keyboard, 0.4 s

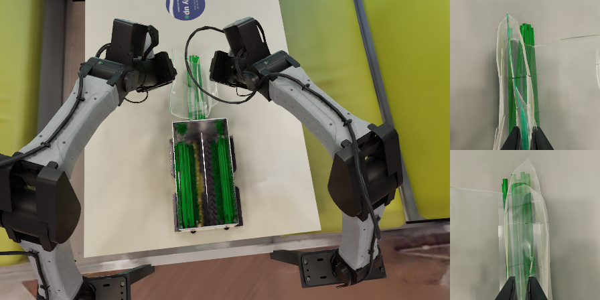R 12 705 411, -45 78 43, 87 49 2, 8. L -100 703 404, 42 77 48, 86 -51 8, 8. Camera 826, 5 96 28, 100 -5 0

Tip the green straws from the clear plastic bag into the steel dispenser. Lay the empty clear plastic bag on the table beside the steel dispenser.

R> a7 r60 k1 j7 x8 L> d8 r60 l7 x8
